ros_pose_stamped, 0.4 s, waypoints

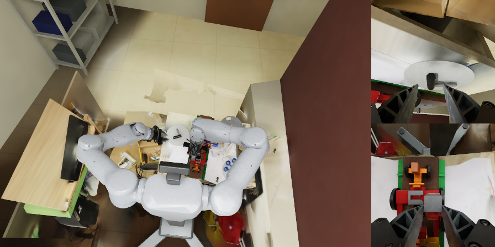R 304 -73 117, -25 5 -97, 11 99 2, 22. L 438 108 51, 25 -64 -72, 90 42 -7, 35. Camera -155 -47 1355, 48 3 -88, 10 -99 2
right_pose: {position: {x: 0.3041, y: -0.0730, z: 0.1175}, orientation: {x: -0.054, y: -0.990, z: -0.017, w: 0.128}}
right_gripper: {position: 0.0218}
left_pose: {position: {x: 0.4381, y: 0.1082, z: 0.0514}, orientation: {x: 0.488, y: 0.790, z: -0.224, w: 0.295}}
left_gripper: {position: 0.0345}

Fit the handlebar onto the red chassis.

right_pose: {position: {x: 0.3044, y: -0.0741, z: 0.1077}, orientation: {x: -0.051, y: -0.990, z: -0.013, w: 0.129}}
right_gripper: {position: 0.0000}
left_pose: {position: {x: 0.4381, y: 0.1083, z: 0.0514}, orientation: {x: 0.488, y: 0.790, z: -0.225, w: 0.295}}
left_gripper: {position: 0.0334}
